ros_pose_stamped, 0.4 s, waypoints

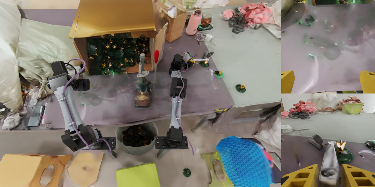R 642 -465 73, 38 -93 -2, -93 -38 0, 24. L 269 312 285, 52 0 -85, 1 -100 0, 75. Camera -192 -19 1002, 49 -2 -87, -1 -100 1
right_pose: {position: {x: 0.6424, y: -0.4651, z: 0.0728}, orientation: {x: 0.593, y: -0.398, z: 0.580, w: 0.392}}
right_gripper: {position: 0.0238}
left_pose: {position: {x: 0.2691, y: 0.3122, z: 0.2853}, orientation: {x: -0.963, y: -0.002, z: -0.270, w: 0.001}}
left_gripper: {position: 0.0752}

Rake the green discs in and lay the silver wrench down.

right_pose: {position: {x: 0.6247, y: -0.4783, z: 0.0686}, orientation: {x: 0.579, y: -0.430, z: 0.550, w: 0.422}}
right_gripper: {position: 0.0000}
left_pose: {position: {x: 0.2691, y: 0.3122, z: 0.2855}, orientation: {x: -0.963, y: -0.002, z: -0.270, w: 0.002}}
